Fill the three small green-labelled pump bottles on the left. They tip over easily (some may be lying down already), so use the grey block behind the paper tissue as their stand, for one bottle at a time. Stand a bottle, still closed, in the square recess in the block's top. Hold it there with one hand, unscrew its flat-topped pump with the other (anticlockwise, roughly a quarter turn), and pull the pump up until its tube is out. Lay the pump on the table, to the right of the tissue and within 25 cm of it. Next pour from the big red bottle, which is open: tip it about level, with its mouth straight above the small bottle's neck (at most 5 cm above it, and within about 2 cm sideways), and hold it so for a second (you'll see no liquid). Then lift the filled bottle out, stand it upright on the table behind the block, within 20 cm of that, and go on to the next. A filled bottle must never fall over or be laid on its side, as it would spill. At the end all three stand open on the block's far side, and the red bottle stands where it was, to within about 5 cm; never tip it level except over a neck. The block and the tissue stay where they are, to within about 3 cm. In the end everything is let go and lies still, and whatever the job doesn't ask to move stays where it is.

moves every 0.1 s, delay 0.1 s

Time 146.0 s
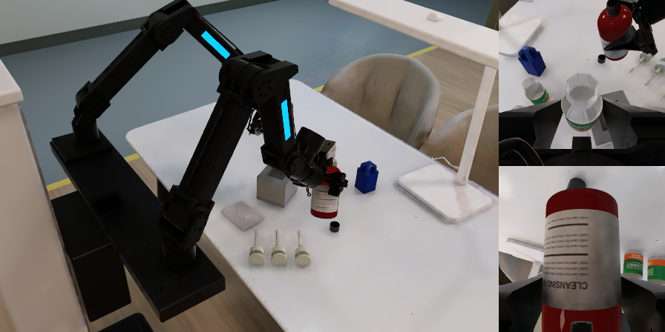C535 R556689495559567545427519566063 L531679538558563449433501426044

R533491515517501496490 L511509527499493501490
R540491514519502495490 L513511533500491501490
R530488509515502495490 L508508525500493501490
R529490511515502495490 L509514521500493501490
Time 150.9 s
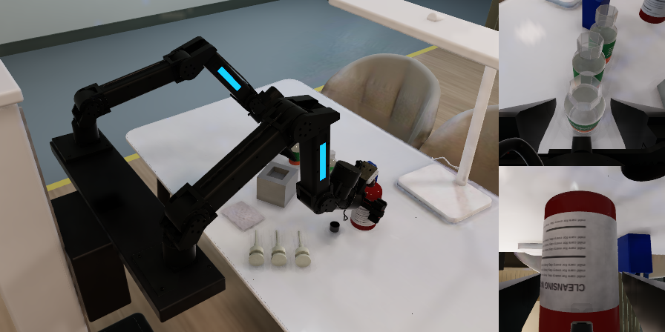C535 R582702498569548554438500579082 L541711564569564467456500410066

R474472481502498499500 L488455508
R470462478503498498500 L485443512
R476451486504498497500 L479442513
R485445494503498498500 L475446512
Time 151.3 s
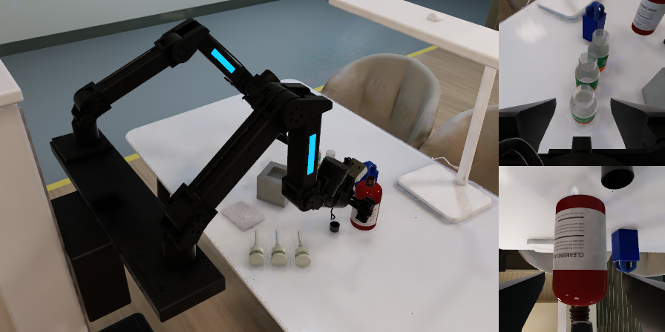C535 R572693490569549554438500579082 L536695567569564468457501410066

R493440501503498498500 L472448511
R495444504502497500500 L473448511
R496454504 L483467506
R496461504 L493487501
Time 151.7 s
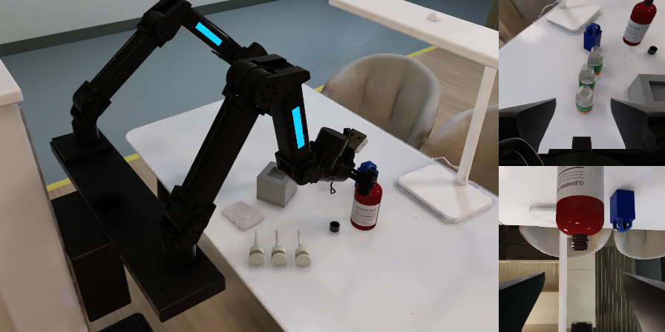C535 R571670489570545555438500578082 L527676573570564468457502410066

R496465504 L497500497
R497463505 L499499496
R498462505 L499499498
R497465504 L499498498
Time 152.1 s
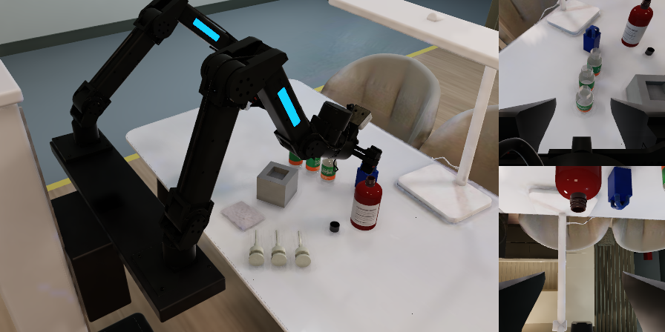C535 R571656490569546556437500578082 L526674573569564468457501410066

R497478503 L500498498
R498482503 L500498499
R498482504 L500498499
R499478505 L500498499
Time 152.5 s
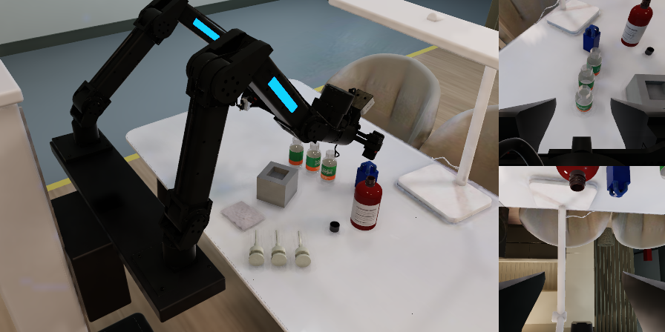C535 R570647490569547555437500578082 L526675573569564467457501410066

R499481504 L500497499
R498487503 L500497499
R498488503 L500498499
R499488504 L500498499
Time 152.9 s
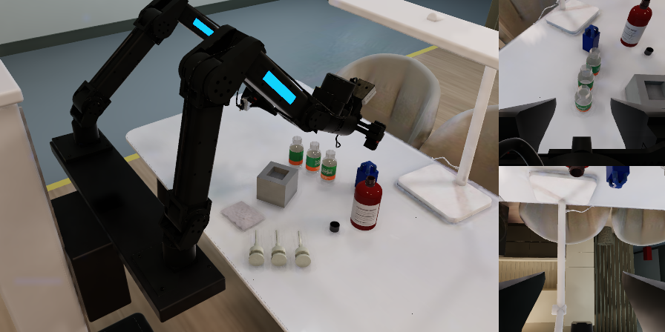C535 R570642490569547555437500578082 L526674572569564467457501410066

R499487504 L500498499
R499487504 L500498499
R499488504 L500498499
R499492504 L500498500
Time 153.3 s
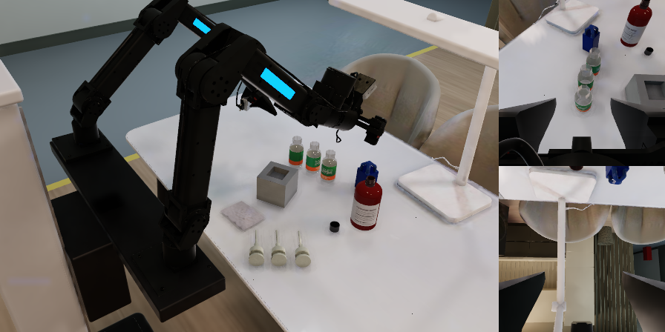C535 R570639491569548555437500578082 L526675572569564467457500410066

R499494503 L501498500
R499495503 L500498500
R499495503 L500498500
R500495503
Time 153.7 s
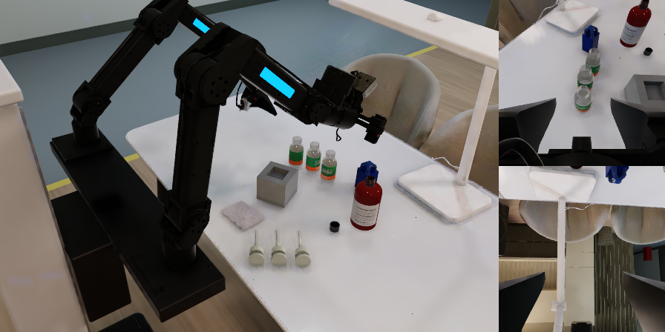C535 R570639491568548555437500578082 L526674572569564467456500410066

R500495503
R499495503
R499495503
R499495504
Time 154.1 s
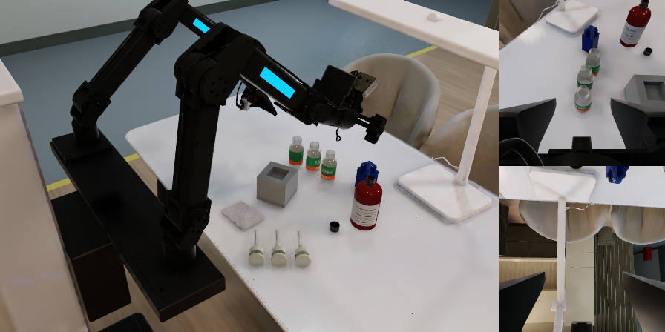C535 R570638491568548555437500578082 L526674572569564467456500410066

R500495503
R499495503
R499495504
R500495503
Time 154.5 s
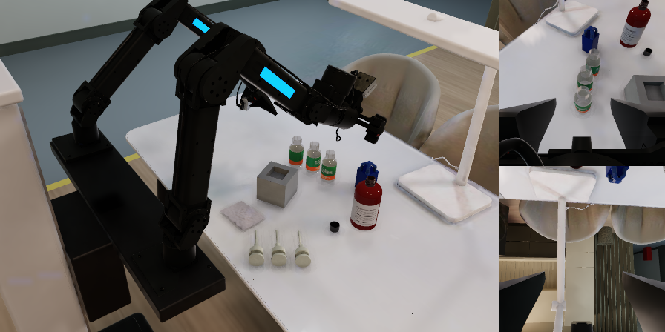C535 R570638491568548555437500578082 L526674572569564467456500410066

R500495503
R499495503
R500495503
R500495503
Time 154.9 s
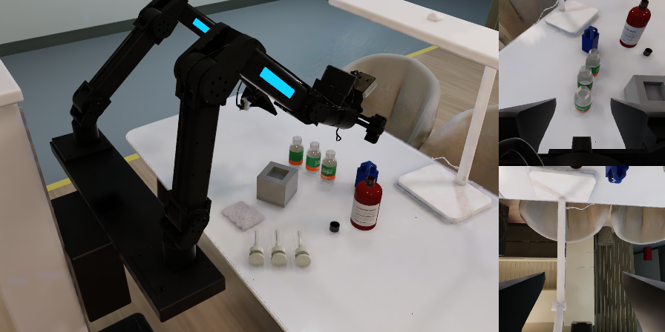C535 R570638491568548555437500578082 L526674572569564467456500410066

R499495503
R499495503
R500495503
R500495503
R499495503
R499495504
done
